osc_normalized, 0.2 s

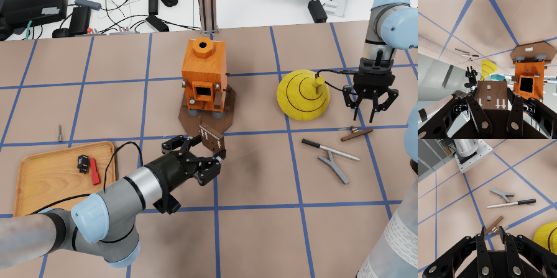R 549 -451 81, -55 -3 -83, 38 88 -29, 39. L 424 -3 211, 60 -71 -37, 69 69 -22, 72. Camera 166 -19 798, 42 4 -91, -3 -100 -5

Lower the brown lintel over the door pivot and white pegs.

[0.024, 0.003, -0.009, 0.079, 0.093, 0.189, 0.13, 0.000, 0.000, 0.000, 0.000, 0.000, 0.000, 0.27]
